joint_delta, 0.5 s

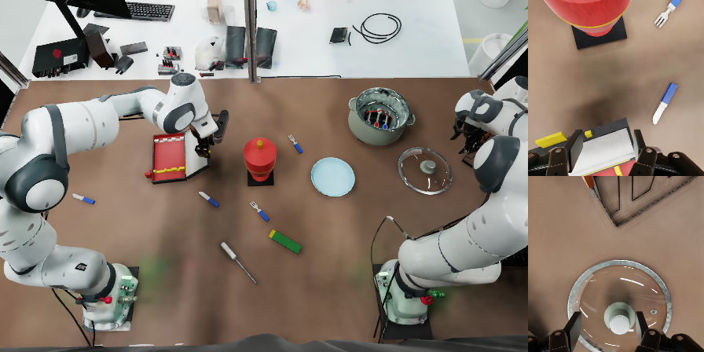R joints -6 7 -23 -127 5 134 43, 477 -801 168, 1 0 -100, -97 -23 -1, 60. L joints -7 14 -31 -116 3 126 62, 458 174 190, -8 -6 -99, -98 20 7, 57. Camera -150 -28 1208, 44 -1 -90, -1 -100 0

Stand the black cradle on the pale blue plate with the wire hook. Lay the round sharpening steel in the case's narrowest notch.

R474610451718555370810499 L514398409288316620744499
